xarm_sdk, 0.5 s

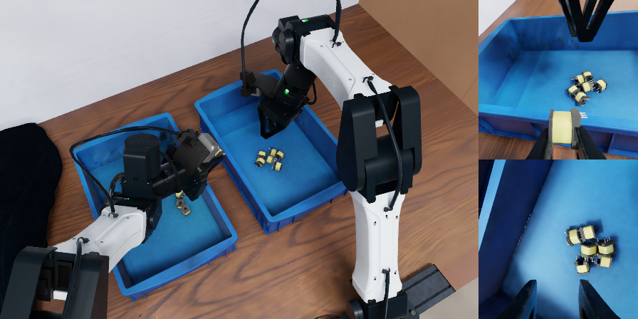R 410 -278 138, 5 34 -94, 43 -86 -29, 25. L 403 -146 134, 25 -89 -37, -97 -22 -13, 15. Camera -16 12 834, 47 -24 -85, -46 -89 0
right.set_servo_cartesian([409.8, -278.3, 137.7, -162.9, -10.7, 23.4])
right.set_gripper_position(226)
left.set_servo_cartesian([403.2, -145.6, 133.9, -160.6, -66.8, -95.3])
left.set_gripper_position(138)

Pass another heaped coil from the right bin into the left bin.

right.set_servo_cartesian([385.2, -293.6, 104.4, -176.0, -10.1, 39.9])
right.set_gripper_position(224)
left.set_servo_cartesian([400.6, -65.9, 111.5, -155.0, -56.2, -95.2])
left.set_gripper_position(83)
